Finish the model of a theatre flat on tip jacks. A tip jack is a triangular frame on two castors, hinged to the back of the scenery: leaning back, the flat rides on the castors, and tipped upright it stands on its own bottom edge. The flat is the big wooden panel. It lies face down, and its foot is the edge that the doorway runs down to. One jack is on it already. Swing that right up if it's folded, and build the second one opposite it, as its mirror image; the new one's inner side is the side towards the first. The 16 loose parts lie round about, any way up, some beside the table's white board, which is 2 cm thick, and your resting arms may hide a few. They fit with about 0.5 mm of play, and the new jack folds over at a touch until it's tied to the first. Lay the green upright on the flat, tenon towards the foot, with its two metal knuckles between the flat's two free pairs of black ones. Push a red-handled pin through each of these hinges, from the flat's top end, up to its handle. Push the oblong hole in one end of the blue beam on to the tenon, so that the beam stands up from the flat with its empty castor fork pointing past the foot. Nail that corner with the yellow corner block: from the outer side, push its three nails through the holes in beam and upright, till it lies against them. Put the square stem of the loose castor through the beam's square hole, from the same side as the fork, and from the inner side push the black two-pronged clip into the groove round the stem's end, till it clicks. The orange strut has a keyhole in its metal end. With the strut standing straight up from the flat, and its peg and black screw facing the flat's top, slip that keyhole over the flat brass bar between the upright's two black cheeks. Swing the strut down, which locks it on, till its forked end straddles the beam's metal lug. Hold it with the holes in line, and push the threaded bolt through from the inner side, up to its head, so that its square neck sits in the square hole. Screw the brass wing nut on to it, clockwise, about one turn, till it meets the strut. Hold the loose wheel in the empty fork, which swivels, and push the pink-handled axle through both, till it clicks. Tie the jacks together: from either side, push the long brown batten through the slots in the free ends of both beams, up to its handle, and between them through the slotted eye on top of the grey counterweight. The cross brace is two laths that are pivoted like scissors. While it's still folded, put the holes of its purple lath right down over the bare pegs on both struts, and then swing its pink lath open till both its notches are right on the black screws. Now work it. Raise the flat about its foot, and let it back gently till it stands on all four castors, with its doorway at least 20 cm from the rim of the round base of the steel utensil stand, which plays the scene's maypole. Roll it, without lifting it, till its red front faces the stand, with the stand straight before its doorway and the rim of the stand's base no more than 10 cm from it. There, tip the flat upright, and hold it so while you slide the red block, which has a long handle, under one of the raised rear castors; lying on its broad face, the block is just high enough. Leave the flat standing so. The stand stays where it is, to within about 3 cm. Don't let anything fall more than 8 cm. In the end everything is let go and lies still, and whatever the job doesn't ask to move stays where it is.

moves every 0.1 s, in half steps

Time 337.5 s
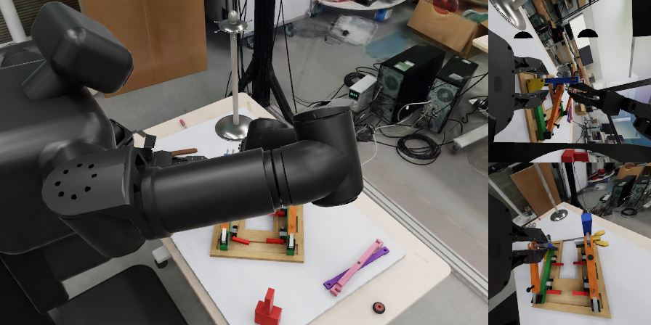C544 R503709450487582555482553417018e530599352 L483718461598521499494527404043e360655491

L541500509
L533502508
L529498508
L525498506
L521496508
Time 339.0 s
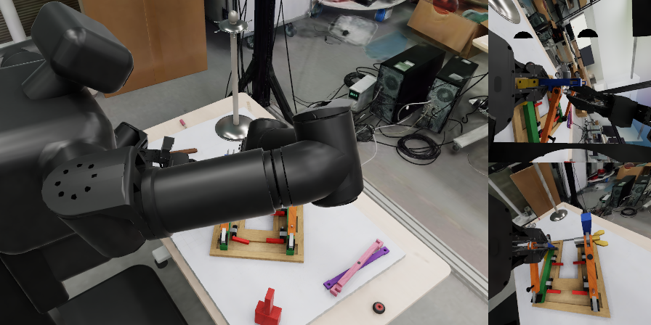C544 R503709450487582555482553417018e530599352 L493721463598522500495527404020e365661489

L504492500500500498481
L504492500
L502494500
L502494500
L504494500
L504492500
L502492500
L502494500
L504494500
L504492500
L502492498
L502494500
L504492500
L504492500
R502500504500490506490 L502494500
R504500506503482510490 L502494500
R506504506503480514490 L504494498
R504506506501480514490 L504492498
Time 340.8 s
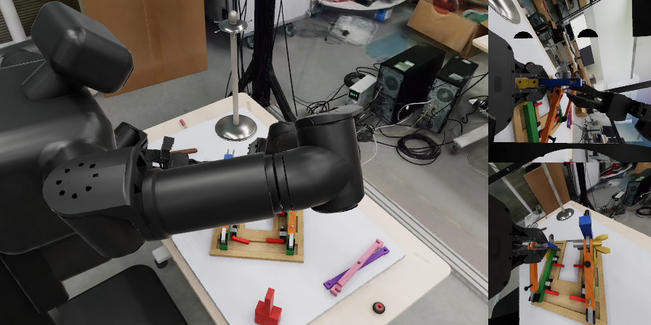C544 R504709451474580554490553416018e531601351 L493721463598522501495527404020e365661489

R505508508501480514490 L504494498
R505508508503480514490 L502494498
R504506506503490508490 L502494500
R504502502e499500508 L502494500
Re498492506 L504492500
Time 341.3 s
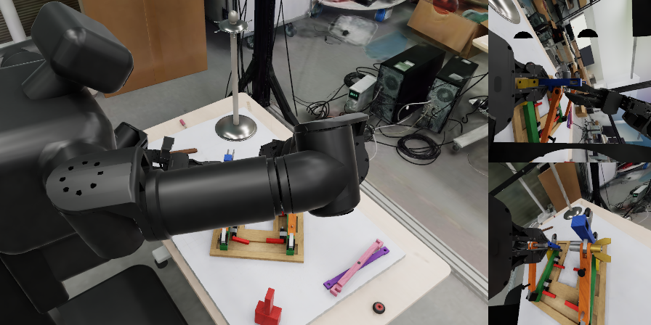C544 R504710452462577551495554416018e531605353 L493721463598522501495527404020e365661489

L504492500
L502494500
L502494500
L502494500
L504492500
L504492500
L502494500
L502494500
L502494500
L502494500
R498500500 L502494500
R496500500 L502494500
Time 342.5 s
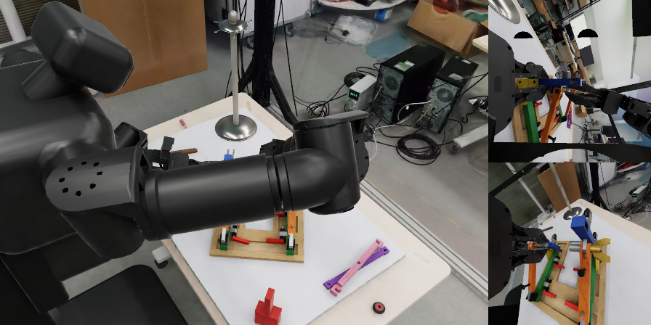C544 R504710453462577552495554416018e531605353 L493721463598522501495527404020e365661489

R492500499 L502494500
R490500499 L502494500
R488502499e497488510 L502494498
R484502499e497486512 L502496498
R486500499 L502496498
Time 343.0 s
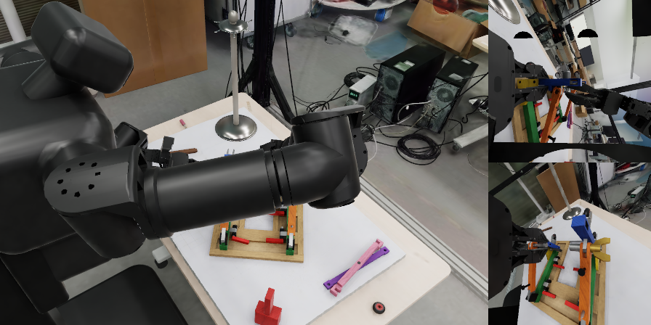C544 R504710453463577552494554416018e530603354 L493721463598522501495527404020e365661489

R486500499 L504496498
R486500499 L504496498
R486500499 L502496498
R486500499 L502496498
R488500499 L504496498
R488500499 L504496498
R488500499 L502496498
R488500499 L502496498
R488500499 L504496498
R488500499 L504496498
R488500499 L502496498
R488500499 L502496498
R488500499 L504496498
R488500499 L504496498
R494500498 L502496498
R500500496500500500490 L502496498
R504500496 L504496498
R504500498 L504496498
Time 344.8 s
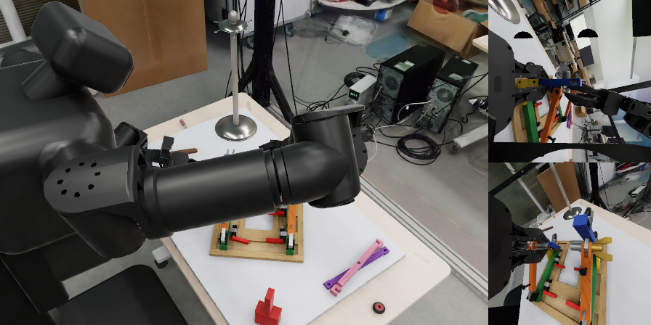C544 R503710452463577552494554416018e530602354 L493721463598521501495527404019e365661489

R506500498 L502496498
R506500498 L502496498
R506500500 L502496498
R506500500 L502498500
R506500500
R506500500
R506500500
R504502500
R504502500
R504500500
R504500500
hold
R500502500
R498502498
R494502498
R492500499
R494500498
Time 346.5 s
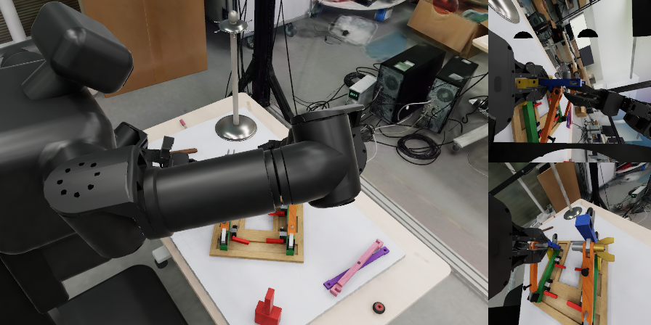C544 R502710452463577552494554416018e530602354 L493720463598521500495527404019e365661489

R494502498500502498490
R494502498e497490508
R496502498e497490508
hold
hold
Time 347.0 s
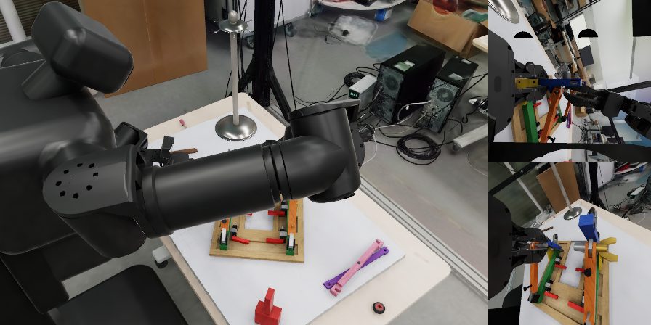C544 R501710452464577553494554416018e530601355 L493720463598521500495527404019e365661489

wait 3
R496502498
R492502499
R488502499
R488500499
R488500499498502498490
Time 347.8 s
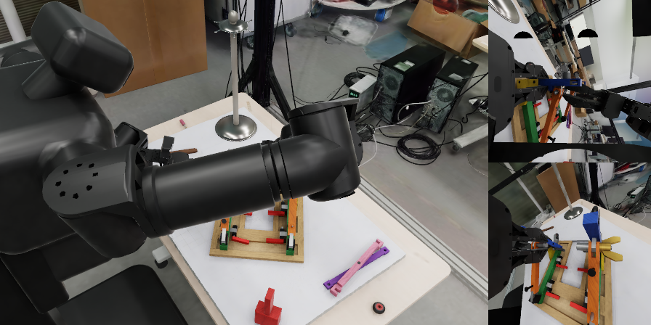C544 R500710452464577553494554416018e530600356 L493720463598521500495527404019e365661489

R488500501
R484500501
R482500501
R484500499
R484500499
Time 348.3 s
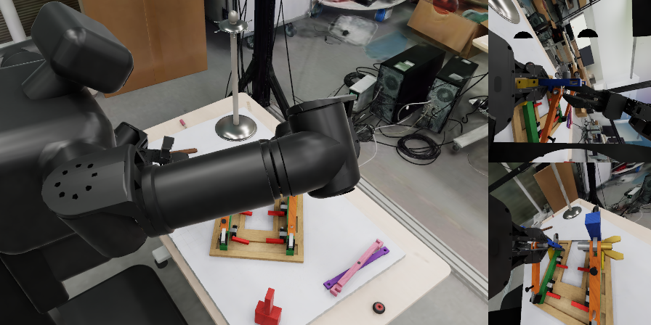C544 R499710452467578552493554416018e529599356 L493721463598521500495527404019e365661489

R484500499
R486500499
R486500499
R486500499
R486500499
R492500501
R492500501
R492500501
R492500499
R494500498
R494500498
R494500500
R494500500
R494500498
R494500498
R498502500500496506490
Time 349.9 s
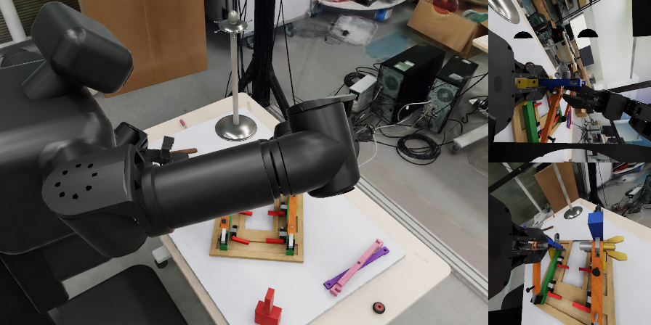C544 R498710452466578552494554416018e529599356 L493720463598521500495527404019e365661489

R500502500501492510490
R500504500495496508490
R498504498488500503490
R498500500504500500490
R496500502522498498490
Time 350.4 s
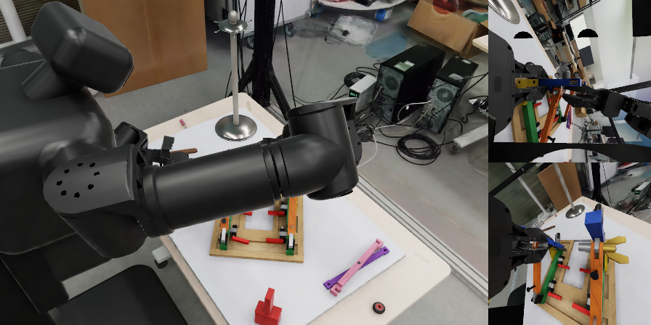C544 R498710453462576552494555416018e529601357 L493720463598521501495527404019e365661489

R494500498510500499490
R494502494490502501490
R492500497492500499490
R490498499
R490498499
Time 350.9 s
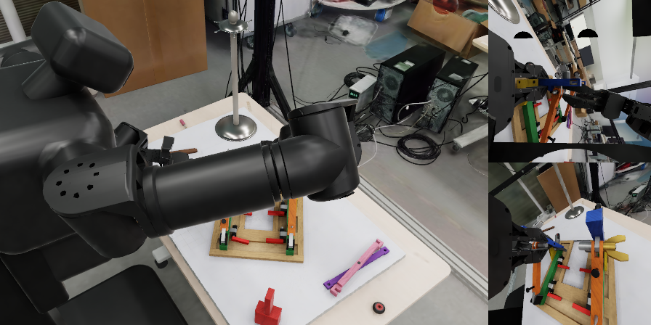C544 R498710453463577552493554416018e530601356 L493720463598521500495527404019e365661489

R490500499
R492500499
R492500499
R490500499e497492508
R490500499e497492508
R492500499
R492498499
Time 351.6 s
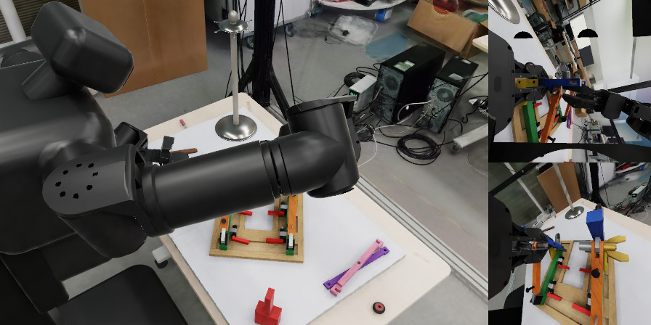C544 R498710453463577552493554416018e529600357 L493720463598521500495527404019e365661489

R492498499
R492500499
R492500499
R492500499
R492500499
R496498498506500498490
R498496498512502495490
R498498496522502496490
R498498496528500498490
R498502496530500498490
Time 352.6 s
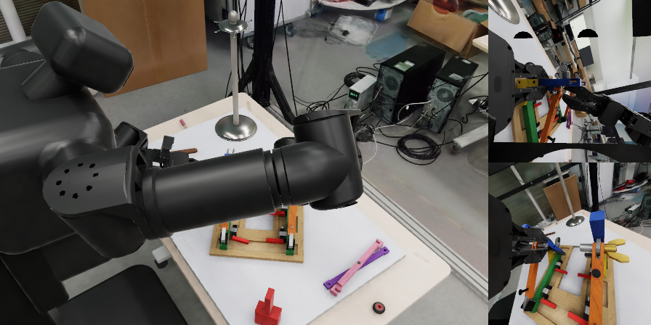C544 R498710453467568565495568427018e530602352 L493720463598521501495527404019e365661489

R498502496530498498490e502506494
R498502494530500500490e498502506
R498502494528498496490
R498502496528498496490
R498502496530500498490
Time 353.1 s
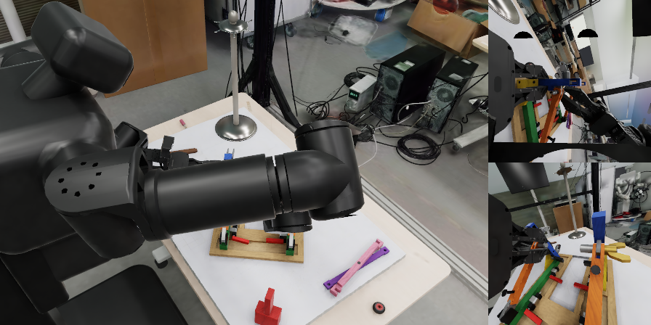C544 R498710453467550580498584446018e531605351 L493720463598521501495527404019e365661489

R498504496530500500490e498520522
R498504496530498500490e492508549
R496504498524496496490
R496504498520498496490
R496502498516500497490e492512533
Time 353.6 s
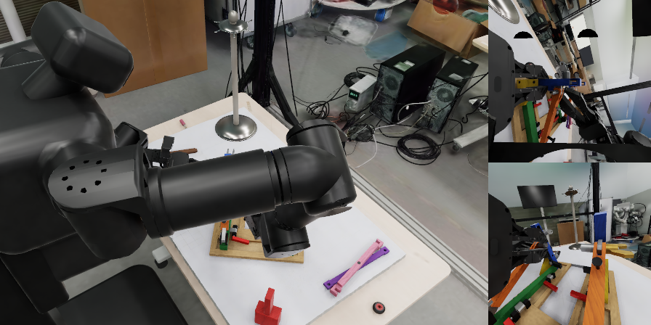C544 R498710453468528591499595470018e530611358 L493720463598521501495526404019e365661489

R496502498514498497490e491510535
R496502498514498497490
R498502498514498499490
R498502500512498499490e488512531
R498502500510498497490e485506541
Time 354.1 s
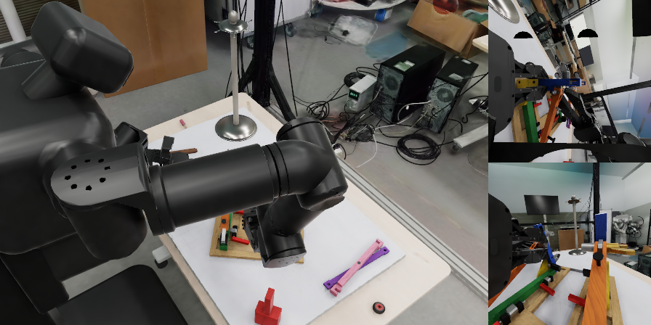C544 R497710453468518593500598481018e528614364 L493720463598521500495527404019e365661489

R498502500500498498490
R498500500490498501490
R498498500492498501490e495476516
Re495488514
hold
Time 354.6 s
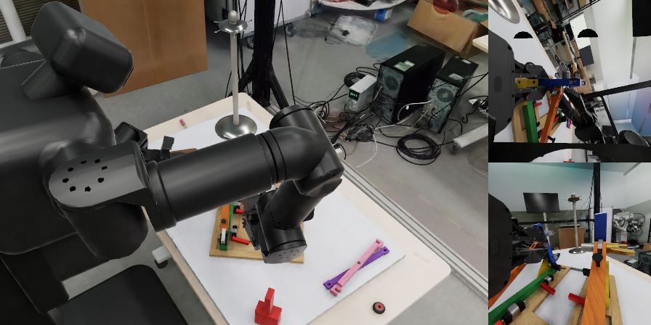C544 R497710453468521592500598478018e526611368 L493720463598521500495527404019e365661489

hold
hold
L502498500500500500515
L502498500500500500515
L500500500500500500513
L496506502500500502506
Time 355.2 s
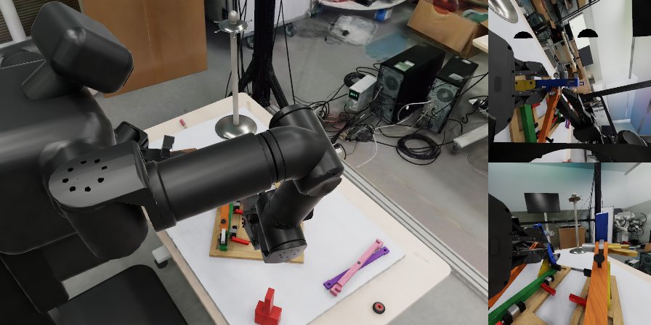C544 R496710453467521592500598478018e526611368 L494719462598520500495527404030e365661489

L496506500
L496506500
L496506500
L496506500
L466502503498498502500
L438496505496494500500
L424494504496494500500
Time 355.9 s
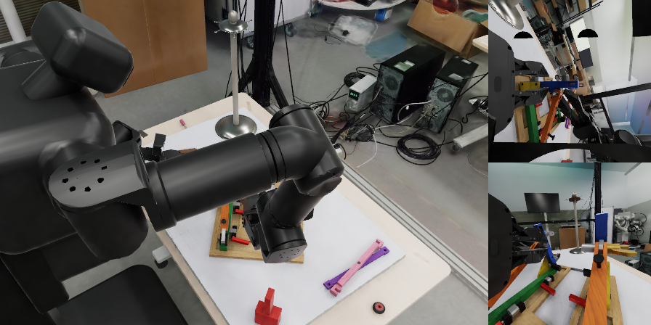C544 R496710453467521592500598478018e526611368 L486717464598519502497525403032e362658490

L452500498
L463512513490484503537
L460512525482472499537
L454518526478468500529
L456522527478468500512
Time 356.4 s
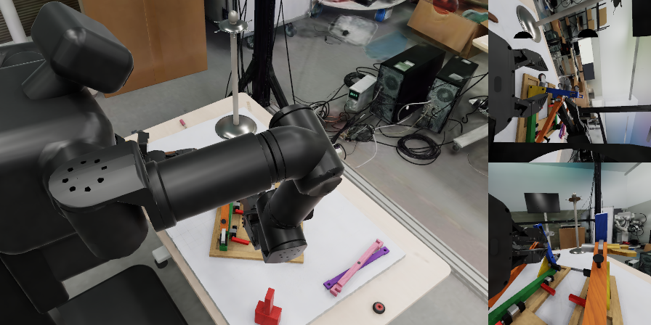C544 R497710453467521592500598478018e526611368 L478716468597518517514514402066e357656488

L458522527478468500500
L458522529480468500500
L458520527480468500500
L458520529480468500500e477516468
L458518527478468500500e477514466
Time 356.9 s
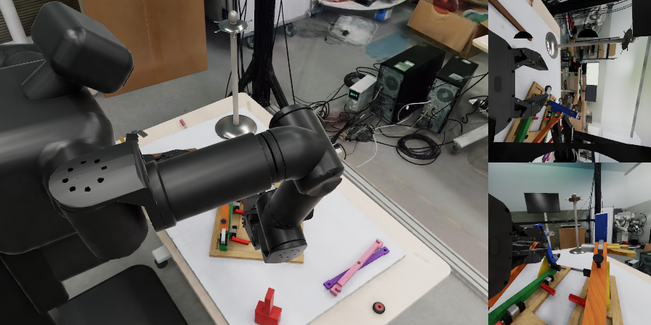C544 R497710453467521592500598478018e526611368 L468719476588520542545492411068e353661481

L456518531478466500500
L458516527478468500500
L460516527478468500500
L460516527478468500500
L460514525478468500500
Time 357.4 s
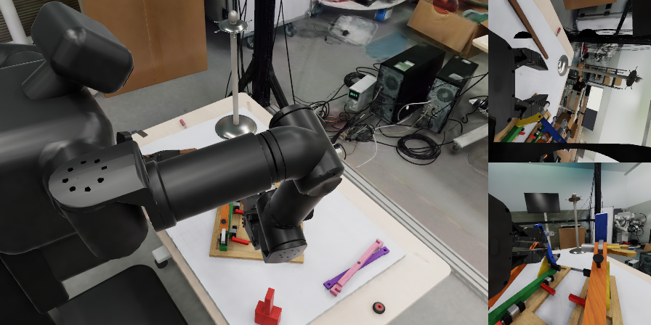C544 R497710453467521592500598478018e526611368 L459720483575528560566476429068e350664475

L458514525478470500500
L460514525478470500500
L460514527478468500500
L460512527478468500500e486506475
L458514527478470500500e484502477
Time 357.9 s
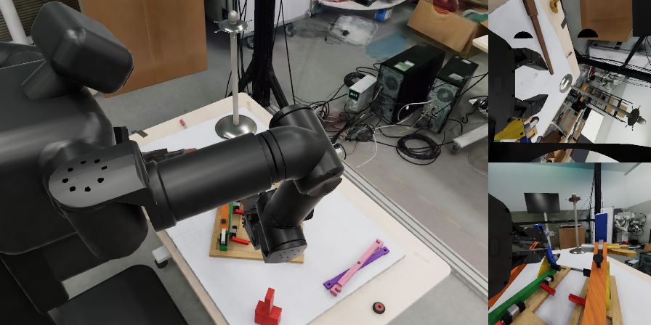C544 R497710453467521592500598478018e526611368 L450722491557540572582463456068e348665471

L456514527476470500500
L458514527476470500500
L460510525476470500500
L460512525476470500500
L460510527476470500500e487498487
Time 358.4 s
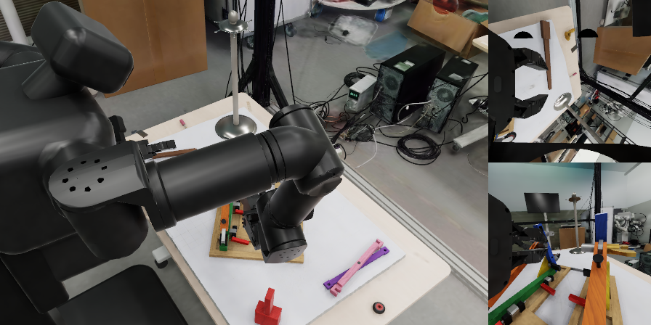C544 R497710453467521592500598478018e526611368 L439725499535557575589455493068e347665469

L458510527476470500500e485496485
L456510527476470500500
L458510529476472500500
L458510529474472500500
L458508529474472500500e486486501
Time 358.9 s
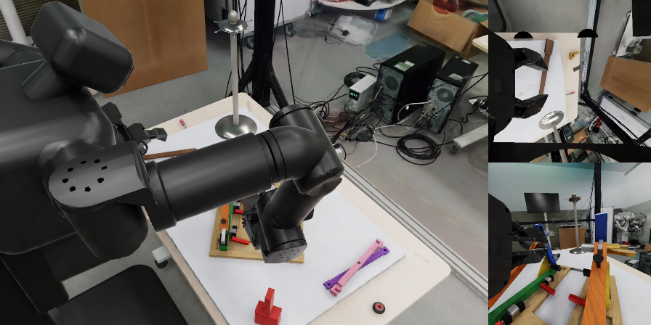C544 R497710453467521592500598478018e526611368 L429727506516574566585456528068e345662470

L460506529476474500500e484486497
L456508529474474498500
L456508531474474498500
L458504533474474500500
L458504533474474500500
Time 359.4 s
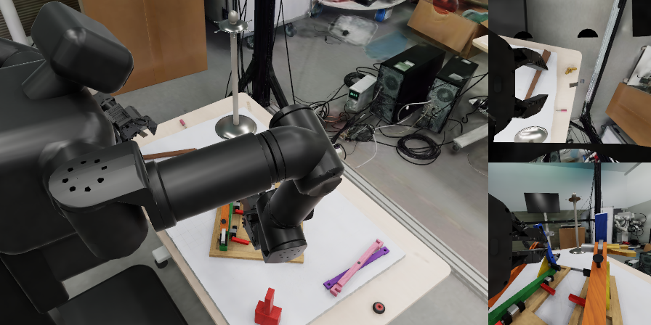C544 R497710453467521592500598478018e526611368 L418729513504588547573466559068e342657474

L459502535474476498500e488464521
L457504535474476498500
L455502538474476498500
L455504538474478498500
L455504538476478498500e486478499
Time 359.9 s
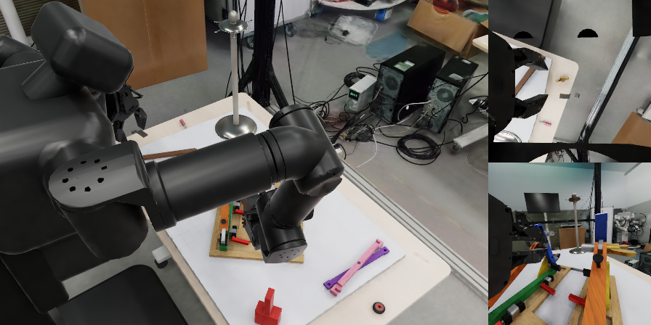C544 R497710453467521592500598478018e526611368 L409731520499598522558482580068e338650476

L460504533478482500500e490482505
L468502530482486501500
L477504518490492501500
L481504513492494499500
L481506507490492501500e497482512
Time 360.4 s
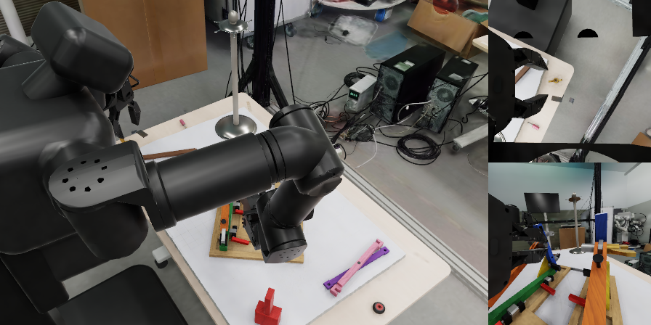C544 R497710453467521592500598478018e526611368 L404731525500600509549492587069e337648476

L477506512490492501500e499476518
L481504511492496501500
L481506509492494503500
L482506505490494503500
L487504509492496501500
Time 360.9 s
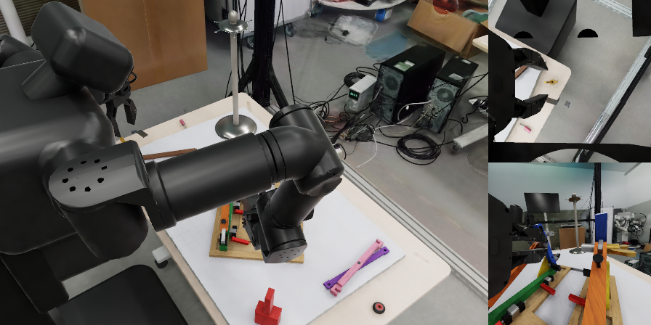C544 R497710453467521592500598478018e526611368 L400732528499600502545499589069e337645479

L489502509494496500500e499480512
L492504503e499480512
L490502503
L492506499
L492504499
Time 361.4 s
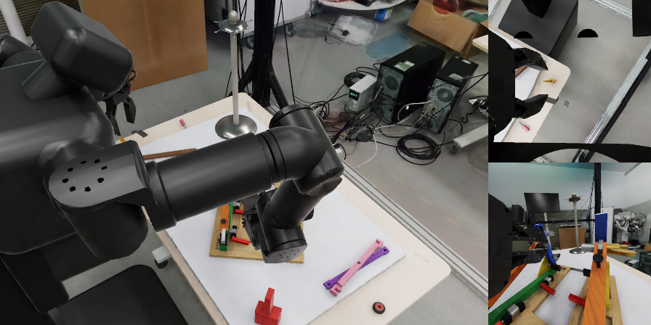C544 R497710453467521592500598478018e526611368 L400731529500600500544500590069e338644480

L494504498
L494504496
L494504496
L494506496
L494504498
L494504498
L494504496
L494506496
L494506496
L496530494498498500484
L495548492498496500484
L493552490498496502488
L494540494498496502495
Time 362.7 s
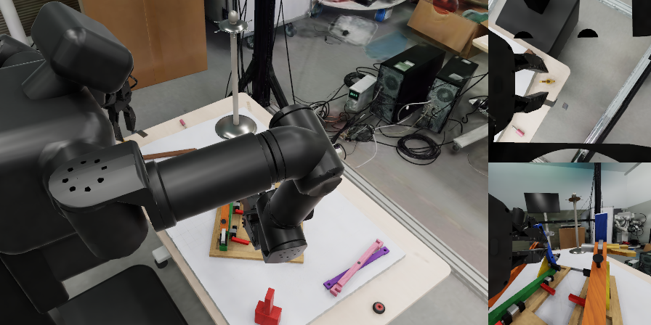C544 R497710453467521592500598478018e526611368 L400739528500600501542499591054e339646480

L494534494
L494528496
L496524494
L496520496
L496518496e501514490
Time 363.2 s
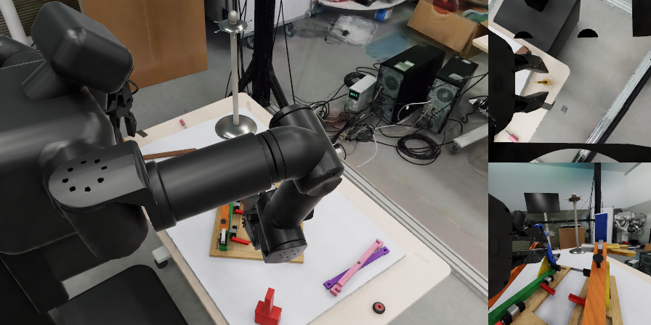C544 R497710453467521592500598478018e526611368 L400744528500600501541500591054e340648480

L496518496e501514490
L496518496
L496516498
L496514498
L496508498498500500460
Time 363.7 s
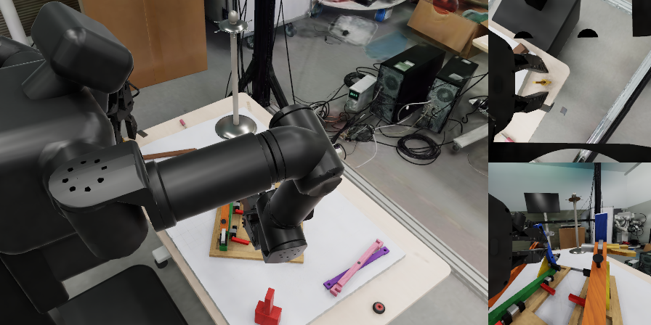C544 R497710453467521592500598478018e526611368 L400747528500600500541500591050e341650479

L496506498500500500460
L494504498500500500460
L494504496498500502473
L494504496498500502482
L496504496498500500482
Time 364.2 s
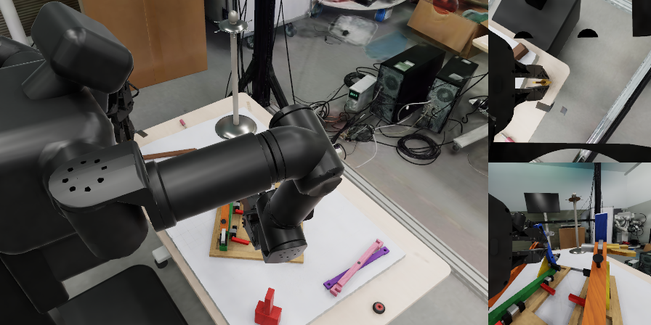C544 R497710453467521592500598478018e526611368 L400747528500600500541500591019e341650479

L494504496498500500482
L494504496
L494506496
L494506496
L494504496
L496504496
L494504496
L494504496
L494504496
L496506496
L496506496
L496504496
L496504496
L496504496
L503462490500500498490
L511420483499500492490
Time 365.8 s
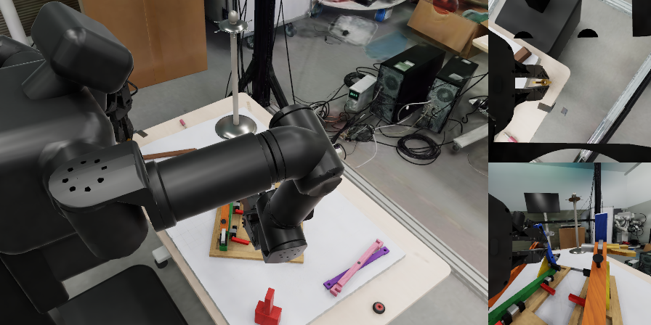C544 R497710453467521592500598478018e526611368 L400742526501600499541500591019e339650478

L532430471500504480490
L543464459502504472490
L535484457500502478490
L537484459500502478490
L547480454500504472490
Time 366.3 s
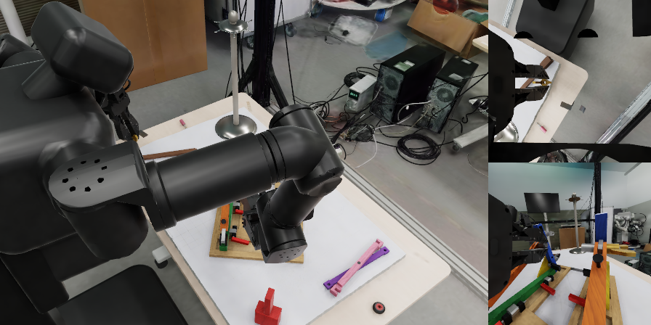C544 R497710453467521592500598478018e526611368 L411733516523597500542490590019e332651465

L537486459498502476490
L537484463500502476490e489522437
L545480454500504472490e492526424
L537484459500502476490
L537484463500502476490
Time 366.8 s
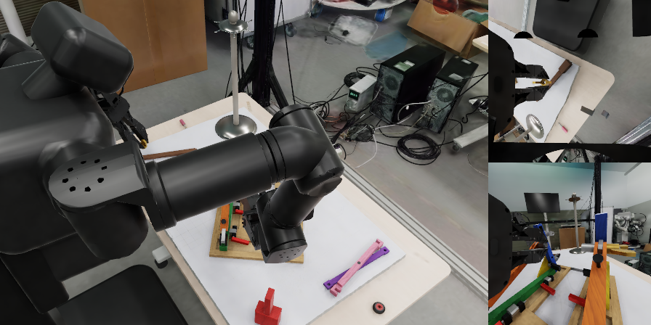C544 R497710453467521592500598478018e526611368 L421729506545589499541480589019e330656449

L545482454500502472490
L535486459500502478490
L535486457500502478490e507516437
L544482450500504472490e511518429
L539484459498502476490
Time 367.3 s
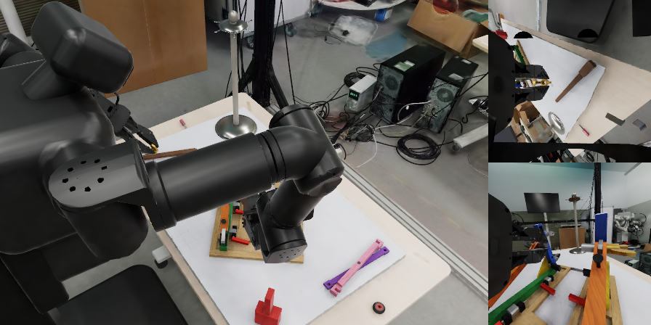C544 R497710453467521592500598478018e526611368 L432724495565576498537471588019e330659433

L537486461498502478490
L543484453500504472490
L535490455498502476490
L531492458498502478490
L542486451498504474490
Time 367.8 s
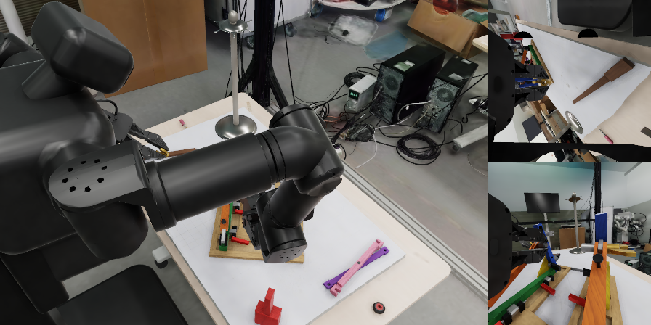C544 R497710453467521592500598478018e526611368 L442720486579561497532463587019e331659425

L535492457498502478490e494490494
L535490457498502476490e492490503
L540488447498504474490
L535492455496504478490
L537490457498504478490e501504510
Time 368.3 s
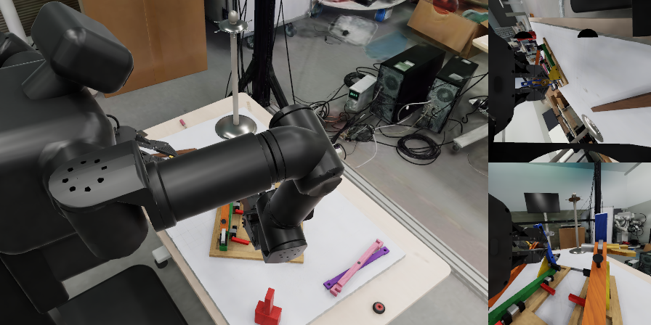C544 R497710453467521592500598478018e526611368 L453715474591540495524456586019e332659423

L545482454500502472490e501508518
L537488453498504478490
L537490455498504478490
L547482452500504472490
L539488457498504476490e514520525
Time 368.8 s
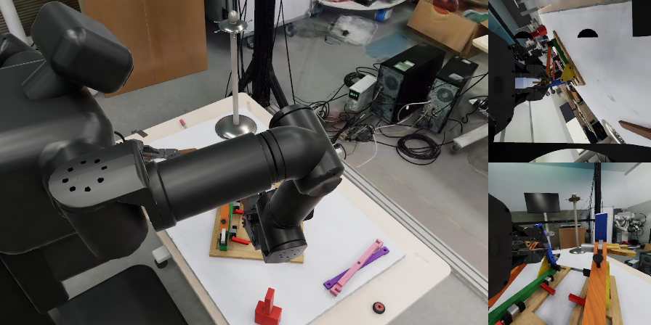C544 R497710453467521592500598478018e526611368 L463710463598518493515451586019e335663425

L537492463498502480490e513520533
L537494463501504482490
L535492463501504482490
L528492476499502484490
L515498487499502492490e506508524
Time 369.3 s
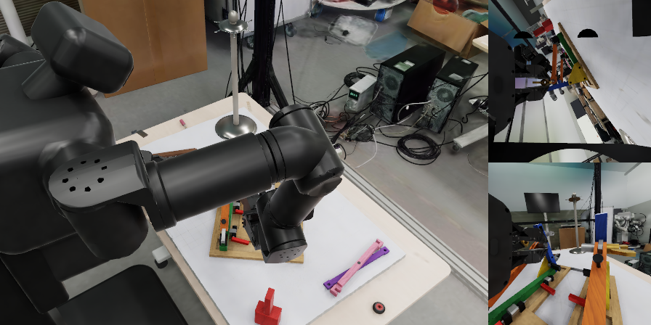C544 R497710453467521592500598478018e526611368 L471708456600503491509450586019e339668428

L514504495e502504528
L517508493
L519506493
L516506497
L514504497e505506518
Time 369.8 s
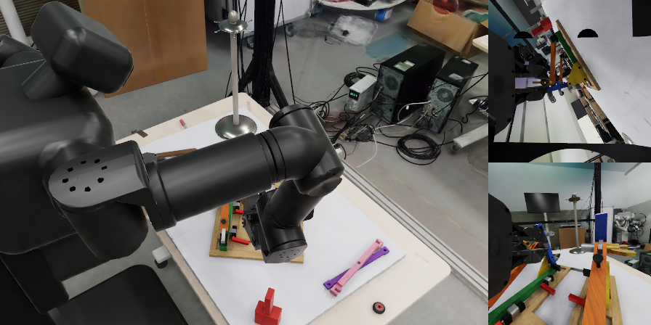C544 R497710453467521592500598478018e526611368 L475710455600503491509449586019e341670431

L512504497500500498490e506506520
L512504495
L512506497
L508502497
hold
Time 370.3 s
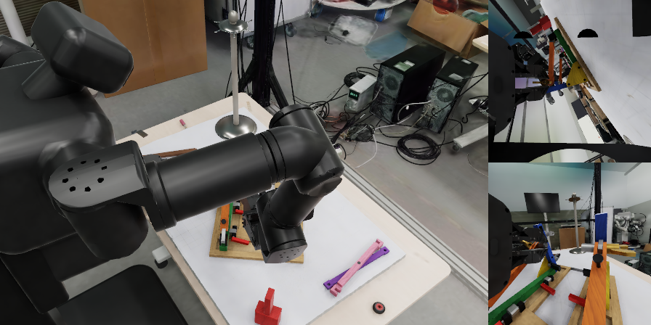C544 R497710453467521592500598478018e526611368 L477710454600502491509449586019e342671434

hold
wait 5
L506500500
L510500499498498498490
L512498499
L512500497
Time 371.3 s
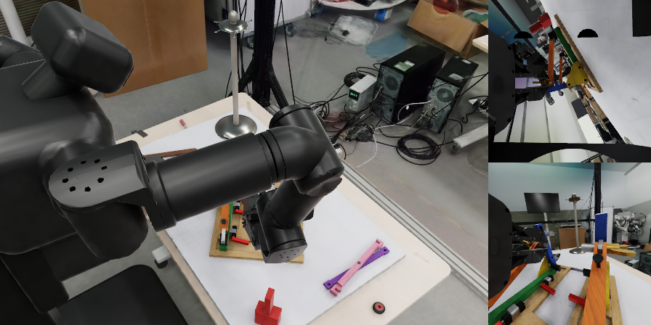C544 R497710453467521592500598478018e526611368 L479710454600501491508450586019e343672433

L508500499
L502498498e497498512
Le497498512
hold
hold
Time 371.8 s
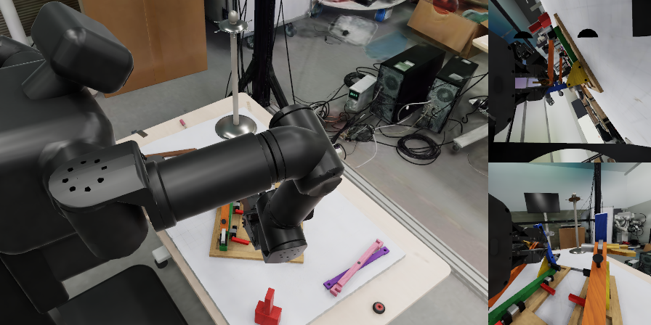C544 R497710453467521592500598478018e526611368 L480710454600501491508450586019e343672434

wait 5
L502500500500498498490
L506500500
L510502497
L510502499
L510502501e505504516
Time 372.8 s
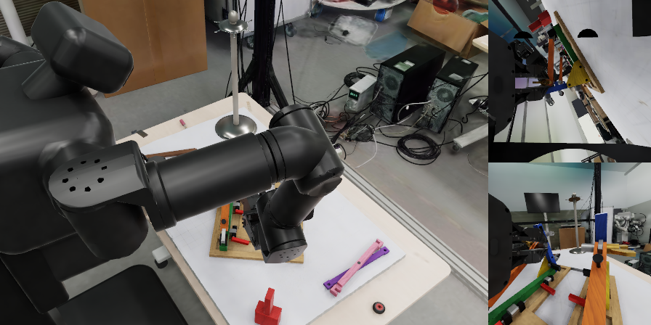C544 R497710453467521592500598478018e526611368 L481710453600500492507450586019e344673434

L510504501e503504518
L510500501
L510498501
L510498499
R494500498 L510498497
